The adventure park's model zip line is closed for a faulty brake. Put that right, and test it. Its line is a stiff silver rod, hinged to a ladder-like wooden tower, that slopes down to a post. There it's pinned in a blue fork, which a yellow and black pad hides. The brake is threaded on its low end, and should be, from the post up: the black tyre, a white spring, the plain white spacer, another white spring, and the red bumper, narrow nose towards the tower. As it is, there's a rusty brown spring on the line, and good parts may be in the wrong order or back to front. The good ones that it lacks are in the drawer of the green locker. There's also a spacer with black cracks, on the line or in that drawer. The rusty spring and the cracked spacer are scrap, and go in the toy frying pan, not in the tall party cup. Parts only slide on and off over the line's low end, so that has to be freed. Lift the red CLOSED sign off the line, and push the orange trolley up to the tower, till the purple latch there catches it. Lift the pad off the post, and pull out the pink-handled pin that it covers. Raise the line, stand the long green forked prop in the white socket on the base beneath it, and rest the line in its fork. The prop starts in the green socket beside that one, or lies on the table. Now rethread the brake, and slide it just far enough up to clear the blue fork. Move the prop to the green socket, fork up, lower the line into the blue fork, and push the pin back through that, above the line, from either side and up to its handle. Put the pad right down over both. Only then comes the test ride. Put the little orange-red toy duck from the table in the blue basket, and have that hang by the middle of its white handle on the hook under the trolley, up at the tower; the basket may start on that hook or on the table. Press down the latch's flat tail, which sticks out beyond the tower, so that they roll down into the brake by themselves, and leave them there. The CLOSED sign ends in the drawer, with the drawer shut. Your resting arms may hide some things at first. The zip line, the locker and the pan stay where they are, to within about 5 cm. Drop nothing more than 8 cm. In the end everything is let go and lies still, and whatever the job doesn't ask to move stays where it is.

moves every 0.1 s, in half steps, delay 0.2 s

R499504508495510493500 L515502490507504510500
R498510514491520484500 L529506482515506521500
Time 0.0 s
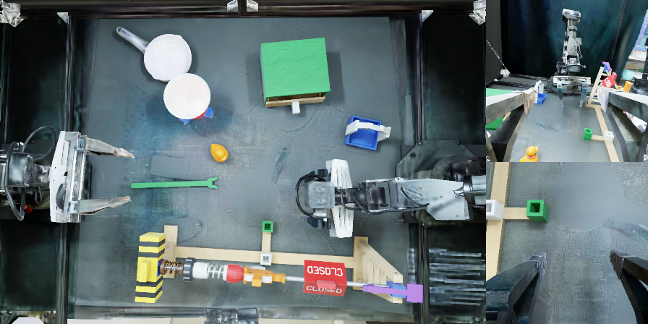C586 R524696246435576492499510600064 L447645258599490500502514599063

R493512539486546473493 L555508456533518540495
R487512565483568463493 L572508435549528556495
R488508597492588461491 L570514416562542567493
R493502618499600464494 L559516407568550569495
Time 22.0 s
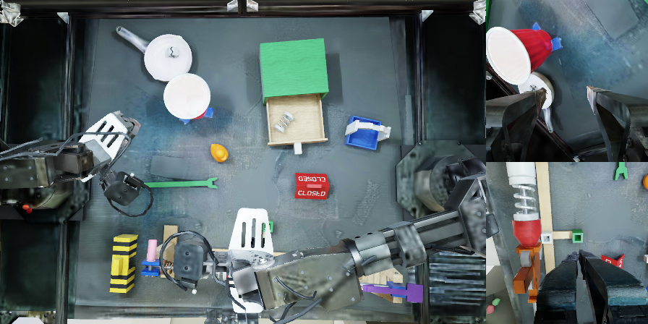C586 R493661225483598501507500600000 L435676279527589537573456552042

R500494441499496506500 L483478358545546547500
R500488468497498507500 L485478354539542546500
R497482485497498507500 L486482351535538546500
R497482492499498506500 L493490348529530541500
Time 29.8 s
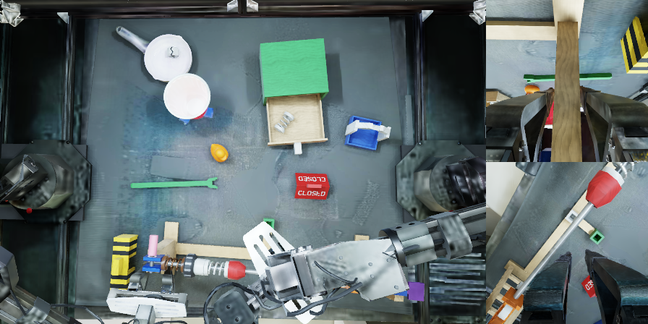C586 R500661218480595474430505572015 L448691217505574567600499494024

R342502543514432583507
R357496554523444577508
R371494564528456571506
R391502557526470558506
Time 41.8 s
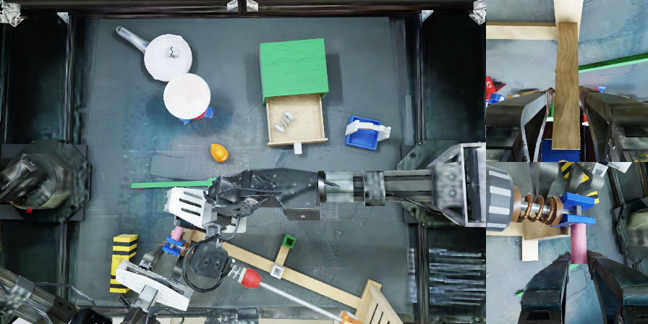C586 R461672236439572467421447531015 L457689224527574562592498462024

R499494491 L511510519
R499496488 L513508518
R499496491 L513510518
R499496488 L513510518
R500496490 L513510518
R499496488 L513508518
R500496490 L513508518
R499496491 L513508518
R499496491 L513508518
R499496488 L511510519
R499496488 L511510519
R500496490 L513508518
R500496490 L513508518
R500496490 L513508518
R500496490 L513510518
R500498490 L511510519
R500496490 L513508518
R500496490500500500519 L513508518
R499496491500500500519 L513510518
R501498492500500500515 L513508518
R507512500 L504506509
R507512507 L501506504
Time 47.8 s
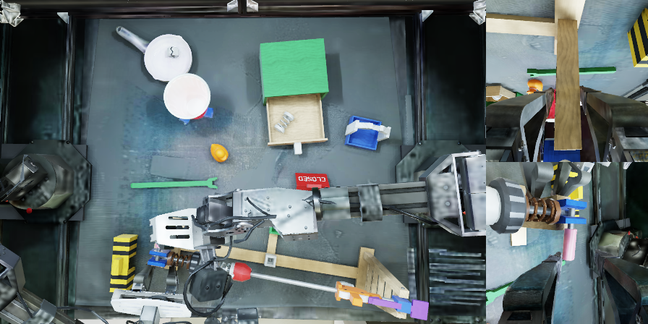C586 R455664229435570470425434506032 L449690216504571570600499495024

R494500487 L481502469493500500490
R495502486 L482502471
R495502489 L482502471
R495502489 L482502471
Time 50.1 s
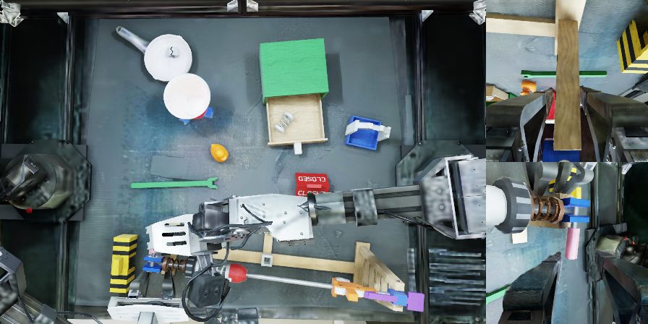C586 R454665228435570469426433504032 L447690214502572569600498499024

L497502492
L497502492
L497502492
L497502492
L495502493
L497502492
L497502492
L497502492
L497502492
L497502492
L497502492
R493512500497502500500 L497502492
R484526502493504500500 L495502493
R477532502494506502500 L497502492
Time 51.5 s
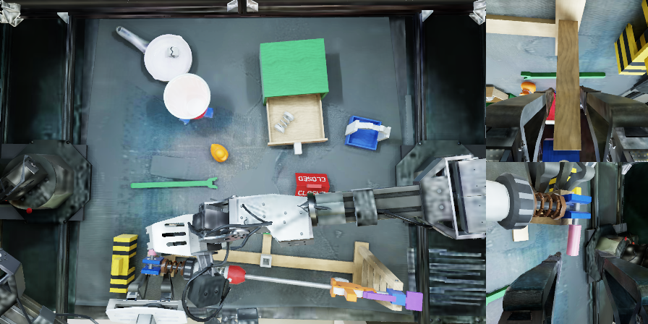C586 R454665227435569469426433504032 L447690213502572569600498499024

R473532500496504501500 L497502492
R474526498 L497502492
R478522496 L497502492
R486514498 L497502492
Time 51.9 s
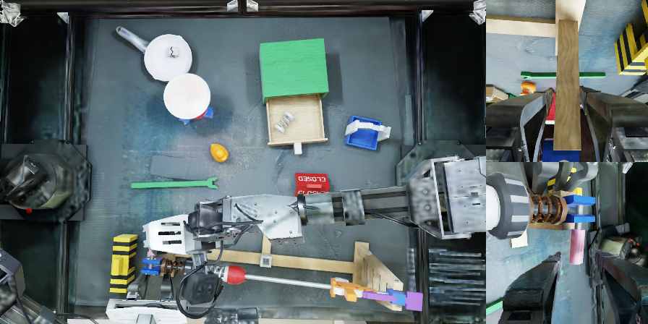C586 R450670227434568468426433508032 L447690213502572569600498499024

R493504497 L495502493
R496498498 L497502492
L497502492
L497502492
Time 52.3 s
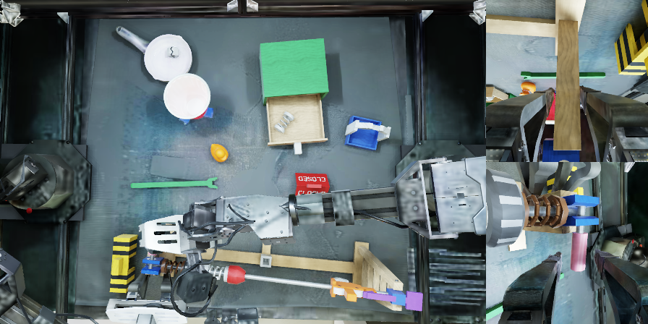C586 R448672226434568468427433508032 L447690213502572569600498499024

L497502492
L497502495
L497502492
L497502492
L497502492
L495502493
L497502492
L497502492
R500500500500502500468 L497502492
R500498500500502500468 L498502494
R500500500501500502481 L497502492
R502500499501498502487 L497502492
R501500502500500500487 L498502494
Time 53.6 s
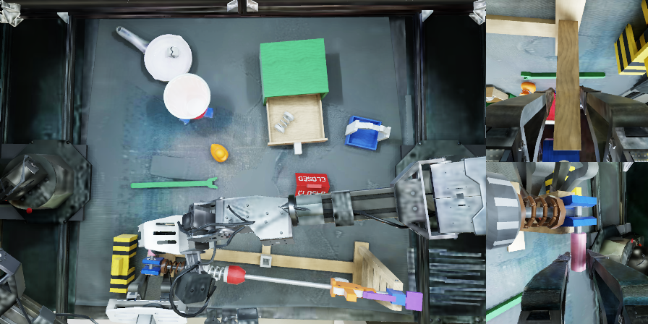C586 R448672226434568469427433509015 L447690213502572569600498499024

R503502500500500500487 L497502495
R502500506 L497502492
R501502509 L498502494
R504502512 L497502492
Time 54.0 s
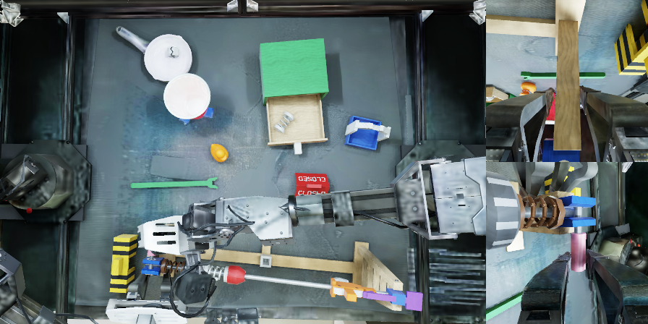C586 R448671226433568469427432508015 L447690213502572569600498499024

R503500518 L495502493
R502500520 L497502492
R505500524 L498502494
R504500529 L498502494
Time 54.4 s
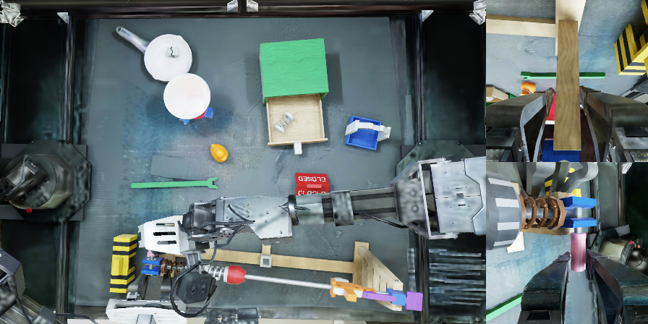C586 R448672226433567468427432508015 L447690213502572569600498499024

R504500529 L498502494
R505500535 L498502494
R505498538 L495502493
R504498544 L498502494
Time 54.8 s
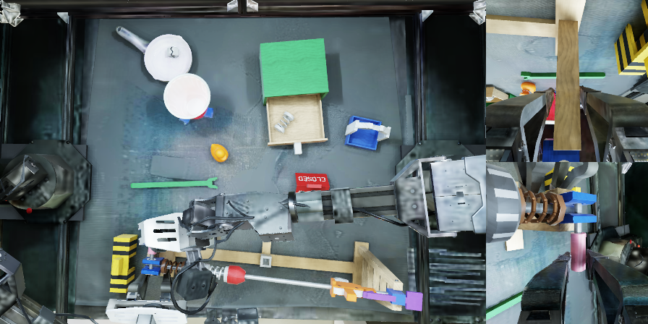C586 R448672228434567467427432508015 L447690213502572569600498499024

R505498548 L498502494
R505500545 L498502494
R505496545 L497502492
R505496531 L498502494
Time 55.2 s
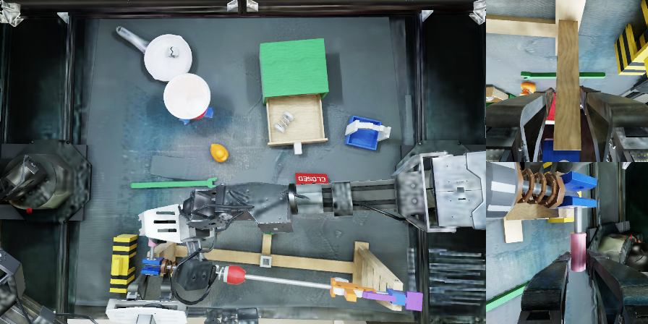C586 R448672231434568468427432508015 L447690213502572569600498499024

R505492518 L497502492
R504492512 L495502493
R504490509 L495502493
R502488510 L497502492
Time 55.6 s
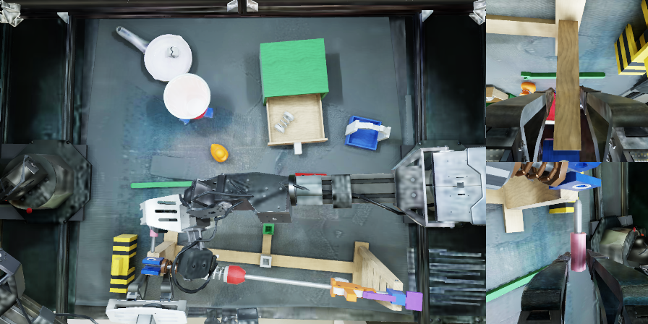C586 R448673235434568468426433508015 L447690213502572569600498499024

R503488508 L498502494
R502486510 L498502494
R501490509 L495502493
R501496504 L498502494
L497502495
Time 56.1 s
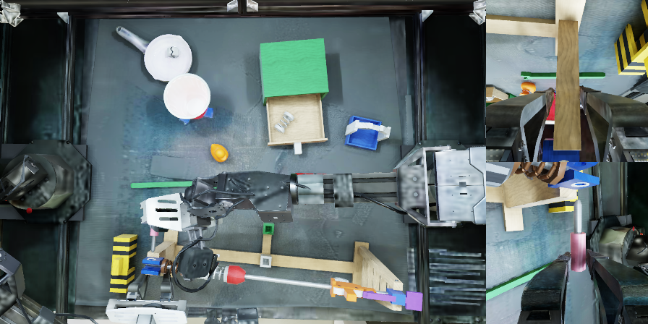C586 R448672236434568468427432508015 L447690213502572569600498499024

L495502493
L498502494
L498502494
L497502495
L498502494
L497502492
L497502495
R514502520 L497502495500504503522
R529500541 L498502494498504501522
R573516541492514486490 L497500495498504501519
R608526532486526473490 L506492508
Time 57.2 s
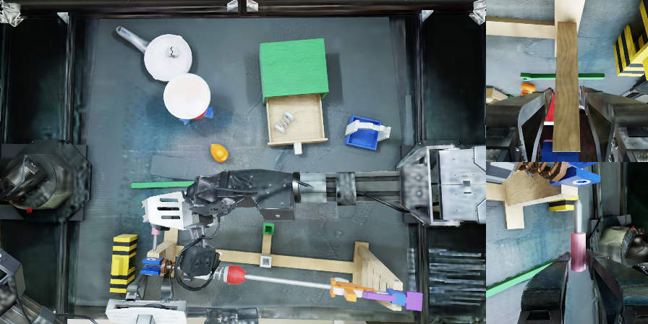C586 R450672237434568468427432507015 L446691212502573568600499498034

R634542503482532464490 L510492515
R645552483481534459490 L509492513
R646558475483534458490 L507476495
R648560471486534459490 L503462476
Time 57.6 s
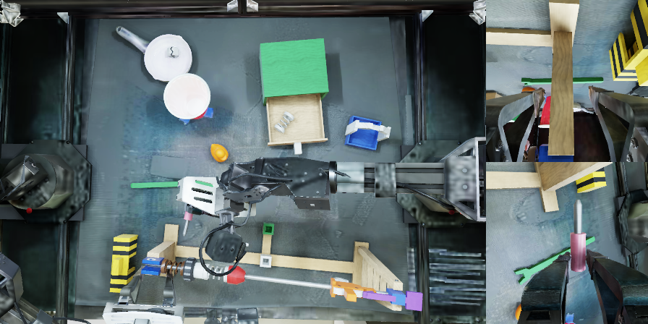C586 R468676243440575472420446526015 L446691211503574568600499497045

R650562473488536459490 L468448471
R649564476490536458490 L427444473
R649564476493538459490 L396450505490496497500
R649566476493538459490 L380460541482488495500
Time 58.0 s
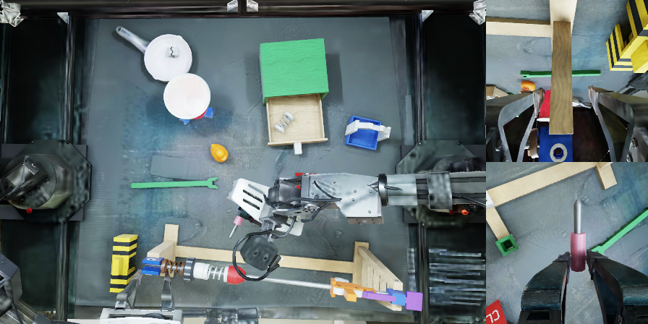C586 R497685238454586477420472554015 L442684209502573568600499498046

R652566476496538459490 L423478589464470491500
R651566479498540460490 L471494618448456488500
R629582482500532466490 L516508633441438490500
R603598486502524472490 L536512634443428492500
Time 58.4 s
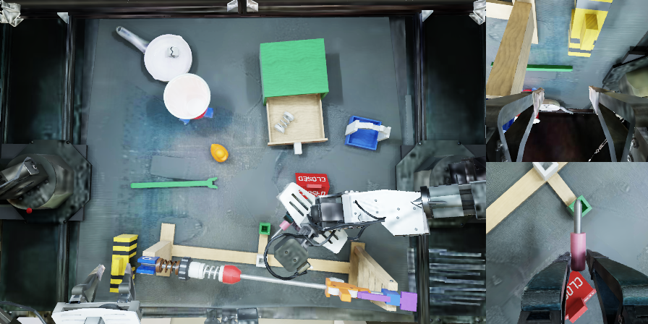C586 R523693235469593482435493575015 L427679220498585553599496511046

R560596495502512482490 L562518613461420493495
R528588498502504489490 L582520592475412496495
R513576501503500490490 L597528561490410502493
R511562502504498492490 L610528545499408506500
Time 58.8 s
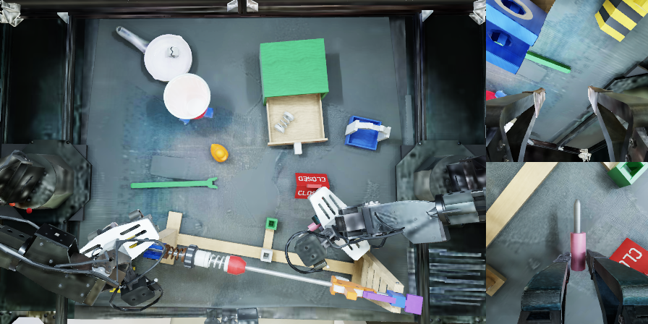C586 R535705233476596484443499582015 L436681242484596525583499556041

R513544501504496492490 L618534539502410506500
R512532499503496493490 L620538538502410506500
R514528500504496492490 L614546537502412506500
R512526499504496492490 L610548538503416508500
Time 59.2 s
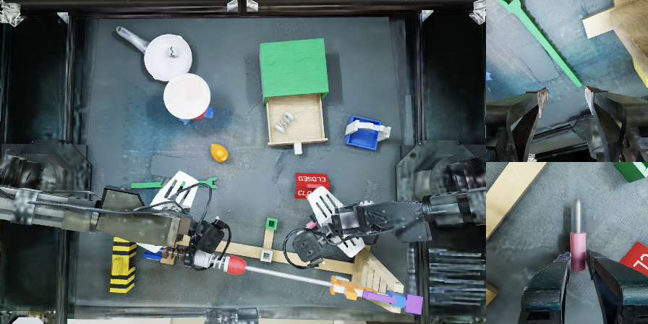C586 R535709233476596485444499583015 L455686250471595512540501592037

R514526500503496490490 L573566524501442504500
R514524500501498492490 L541580513500464503500
R510518500503498493490 L517570500500484500500
R506510501 L507552495500494500500
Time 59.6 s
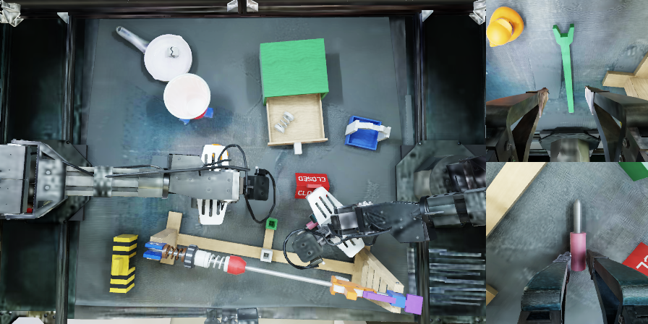C586 R536711233478596485443500582015 L467697256465594501501500600037

R503506500 L499532496
R503504500 L496516498
L495508496
L498508497
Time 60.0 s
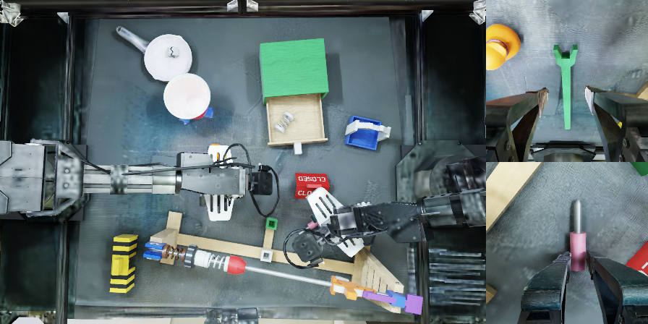C586 R536712233479597486443500582015 L468702255465594500499500600037

L498506497
L497506495
L498506497
L499504498
hold
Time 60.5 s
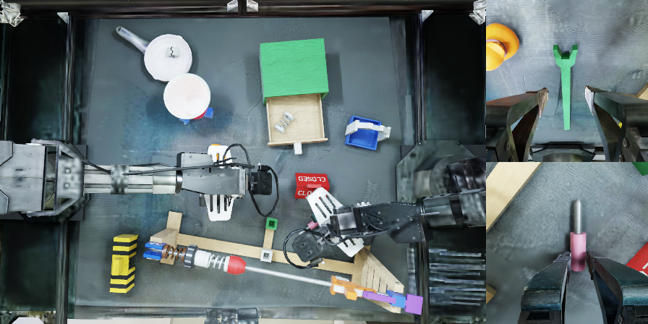C586 R536712233479597486443500582014 L468703255465594500498500600037

hold
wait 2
L494516499
L486532500500498497500
L481542501
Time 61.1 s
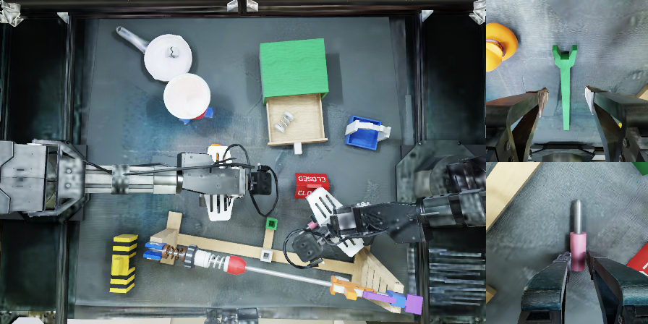C586 R536713233479597486443500582014 L468704255465594500498500600037

L484540502
L487534502
L487532502
L491520501
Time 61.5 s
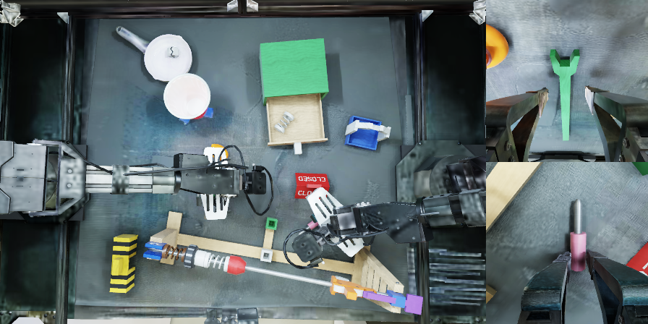C586 R536713233479597486443500582014 L465710255466594499497500600037

L494510502
L496504501
L498504501
L498502501501500502462
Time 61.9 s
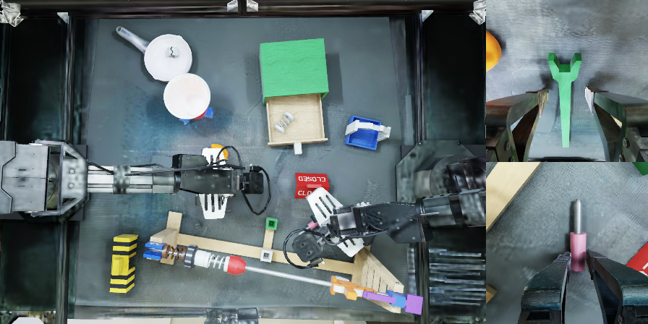C586 R536713233479597486443500582014 L464713255466594499497500600037

L497502502501500502462
L498500501500500500477
L498500501500500500490
L500500500500500500490
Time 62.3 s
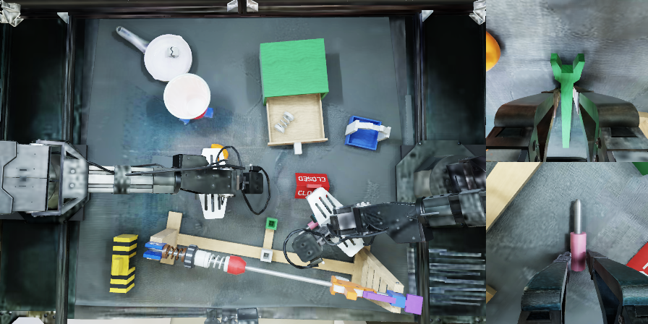C586 R536713233479597486443500582014 L464713255466594500497499600011

L500500500500500500490
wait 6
L501478502
L504456502
R500500500500500500516 L512422504499500496490
R499500498500500500516 L524392503499502488490
R497500500500500503513 L545382495496504471490
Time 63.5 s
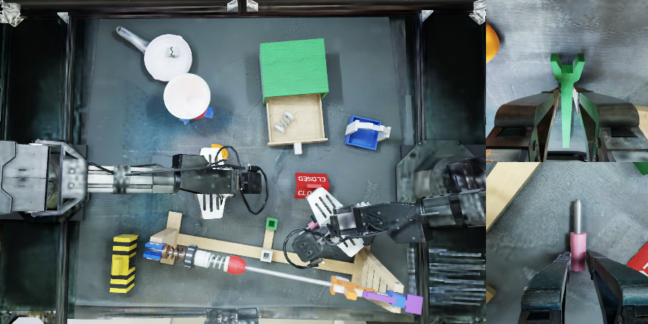C586 R537713233480597486443500582016 L463709255463593500497499600011

R497498500 L561384489493506456490
R496496501 L577390477491510438490
L587394468488512428490
R501476509 L592398464489514422490
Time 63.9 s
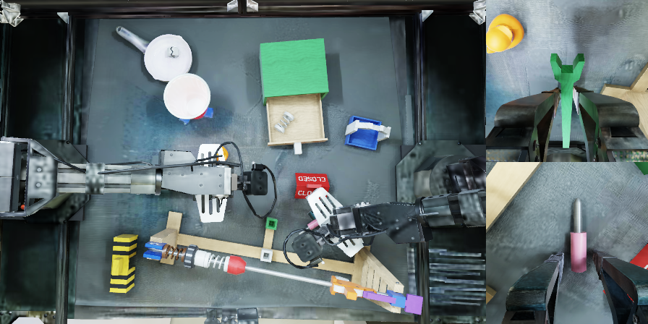C586 R536713233480597486443500582029 L470692254482598498499502600011

R503454518 L590400461492514423490
R501418533493514497500 L588404462495514423490
R498392546487528492500 L586404462497514423490
R490408541475552486500 L573412465498512431490
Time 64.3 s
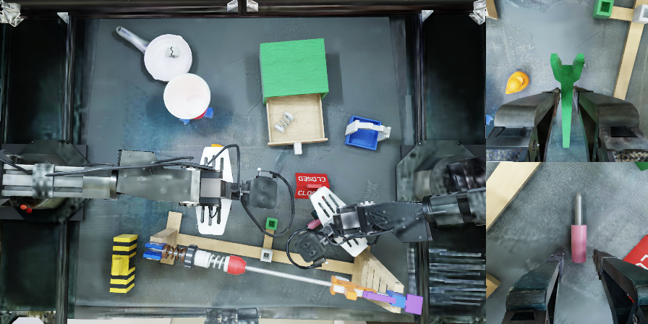C586 R538707235481597485444501583029 L486677249526596493508505600011

R488436528466568483500 L564420469499510440490
R484464516461578479500 L547436477500508456490
R481474511459580480500 L535452483501506467490
R479484508458580478500 L520468491501506480490
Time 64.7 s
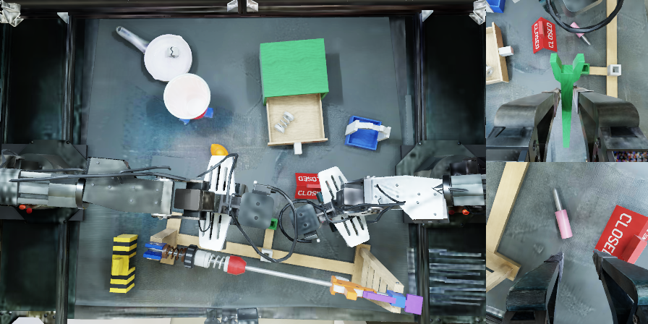C586 R538696240484596475478521595029 L497666244557582490514502599011

R476490507457580477500 L511480495502504489490
R467486516454580476506 L505484497501502494490
R457480523452580477506 L505486497
R447474532451578479500 L504484495
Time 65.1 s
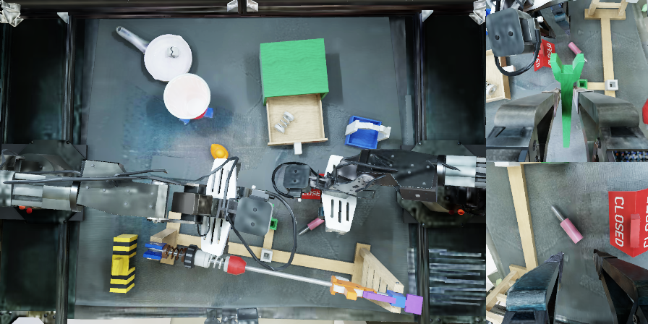C586 R536694240483591461523542588030 L499664243561578490515501599011

R442472536449578480500 L505484497
R434468539450576481500 L505484497
R430468542450576481500 L505486497
R417466542450574481500 L503492498
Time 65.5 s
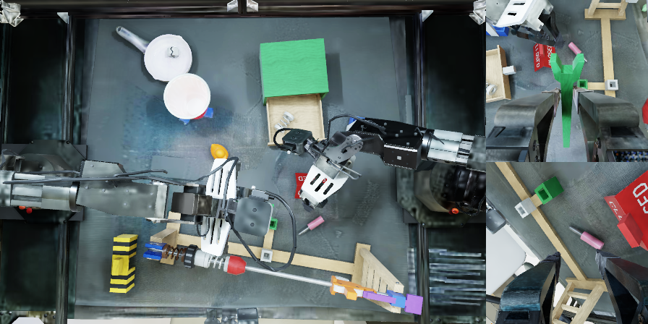C586 R527690245472579445570556545035 L499663243562578490516501599011

R408468543451572483500 L503492498
R384472530463554489500 L503494500
R365478524474538494500 L503496500
R368482515487518499500
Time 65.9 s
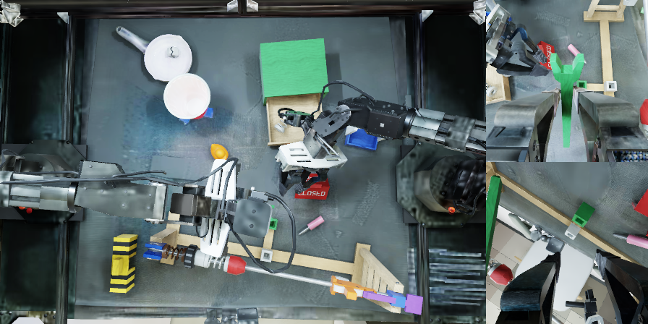C586 R512686250456567440586551495035 L500662243562578489516501599011

R382486503497506502500
R414488500
R438490499
R465488503
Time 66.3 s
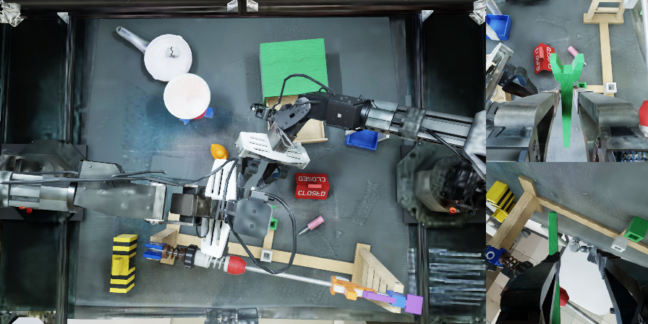C586 R493685252453565441586549485035 L500662243563577489516501599011

R481488504
R490490502
R493488500
R493488500
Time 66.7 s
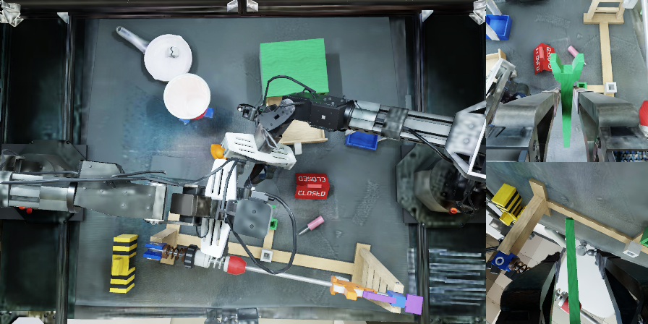C586 R489685252453565441586549485035 L500662243563577489516501599011

R492488503
R493490500
R497494502
R499494498
hold
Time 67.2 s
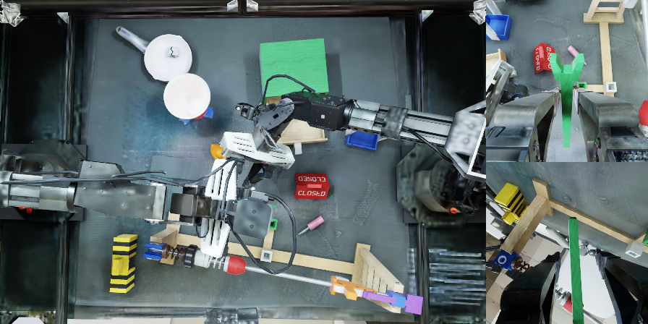C586 R488684252452565441585550485035 L500662243563577489516501599011

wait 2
R497500485500498503500
R493504473
R491508460
R490512455
R493514463
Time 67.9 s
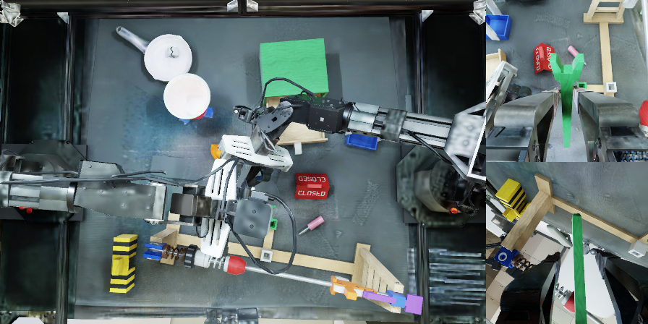C586 R487683250451564441585552486035 L500662243563577489516501599011

R498514470
R501516484
R504512492
R506514498
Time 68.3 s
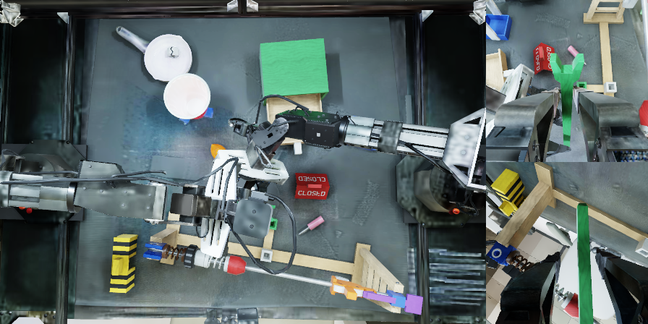C586 R485684243451564441584553487035 L500662243563577489516501599011

R506512501
R506512501498502497466
R506512498499502498466
R506512501499502498479
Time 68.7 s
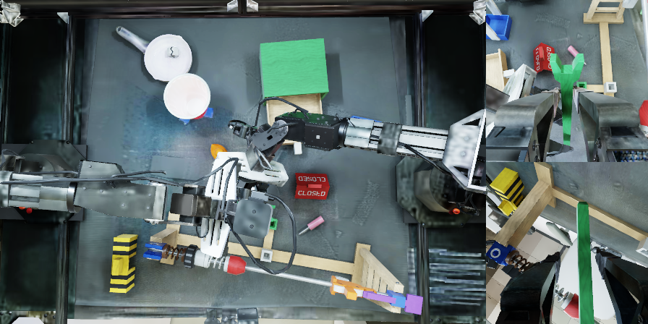C586 R485684243451564440584552487022 L500662243563577489516501599011

R502508503499502498490
R501506502502500499490
R502506503502500499490
R501504502
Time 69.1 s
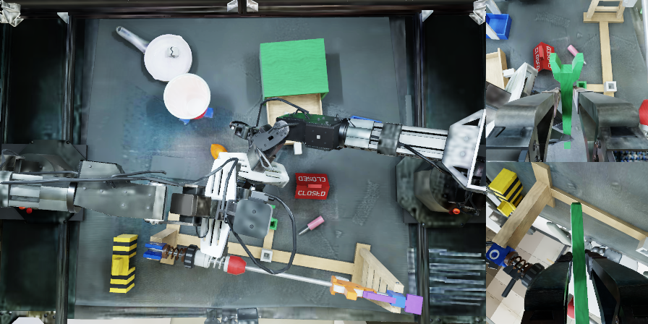C586 R486684242451563440584552485012 L500662243562578489516501599011

R501504502
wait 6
R500504503
hold
R501504502
hold
hold
hold
L501500502499500498522
L500500500500500500522
L498502501500500500517
R499494498 L493506500
R499494498 L494504499
R499494498 L493504500
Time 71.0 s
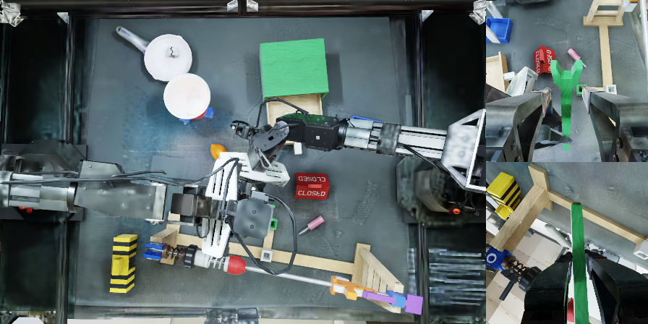C586 R486686243451564441585552486012 L501661243564576489516501599031

R497494500 L496504501
R497494500
R499496498 L497504500
R497496500 L497504500
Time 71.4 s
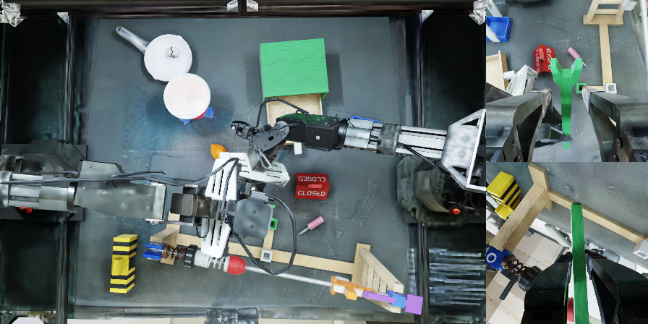C586 R486686243451564441585551486012 L500661243563577489516501599031

hold
L483480504
L467464506
R514496485498500490490 L426456489502500506506
R531496468494500477490 L391460474502500510506
R554494445491498463490 L368488444503502518510
R570488426491496453490 L358514424505502524508
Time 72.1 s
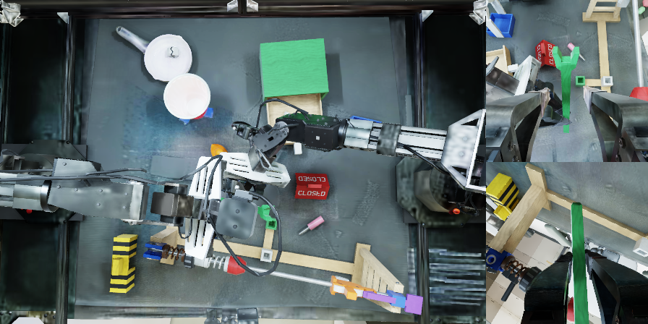C586 R487686242453565440587547484012 L492655243562578490515501599035

R580488419492496447490 L358532417504502527506
R584490418494496446490 L361536417507502527500
R569504434498496460490 L389544434506502523500
R554518452500496473490 L415550445507502520500
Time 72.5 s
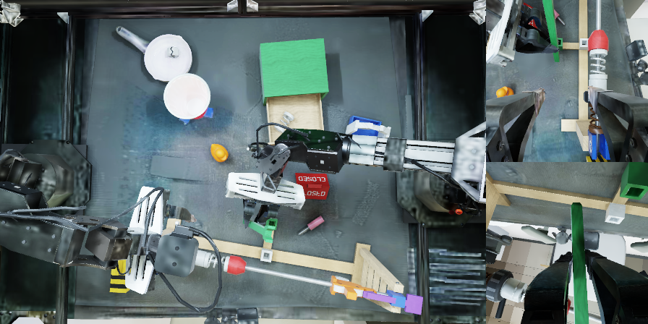C586 R500685228478572435597513482012 L464656229551586490515502599045

R535530470500498486490 L462552470505500511500
R525534483500500493490 L492550486505500507500
R514524492 L507536495
R509516496 L508526497
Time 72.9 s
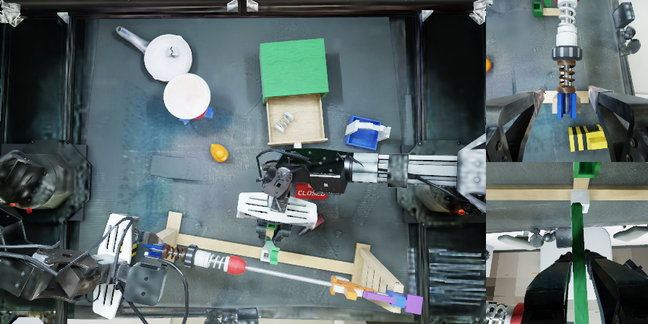C586 R506688221487574434599502483012 L454662222545589491516502599045

R508510497 L504520499
R509508496 L503518500
R509510496 L503516500
R509510499 L503516500
